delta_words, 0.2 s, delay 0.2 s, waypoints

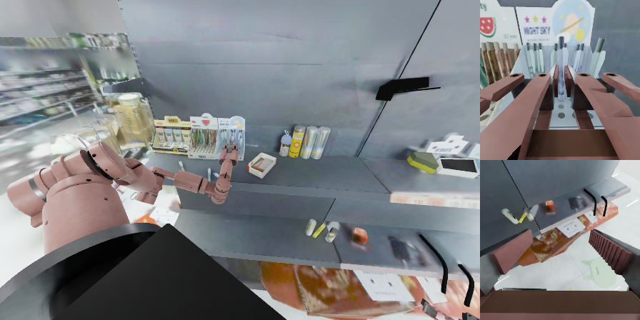R 684 745 156, 39 69 61, 83 3 -56, 81. L -44 440 788, 6 -1 100, 100 1 -6, 9. Base. Head 34 34. Camera 529, 0 58 82, 100 0 0

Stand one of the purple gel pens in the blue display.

R up 1 away 1 tipaway 0 L right 1 down 2 near 1 tipaway 0 close 3 B500500499 E500500
